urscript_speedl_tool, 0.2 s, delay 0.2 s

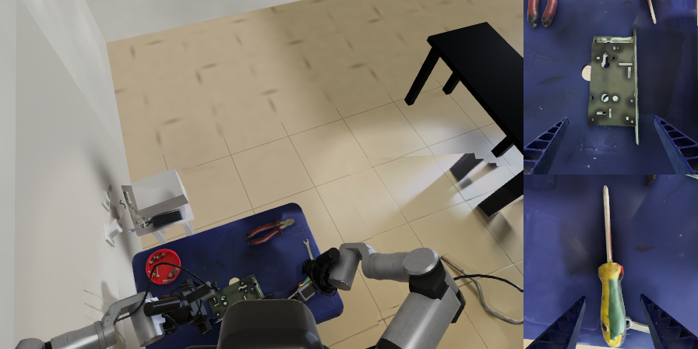R 166 1260 275, -29 96 0, -61 -19 77, 65. L -169 1189 192, 52 81 28, 47 0 -88, 103. Camera 1295, 0 87 49, 100 0 0

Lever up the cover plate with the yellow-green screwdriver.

speedl(in_tool([0.002, 0.000, 0.004, 0.00, 0.00, 0.00]), a=5) # right
rq_move(98) # right
speedl(in_tool([0.000, 0.000, 0.000, 0.00, 0.00, 0.00]), a=5) # left
rq_move(1) # left
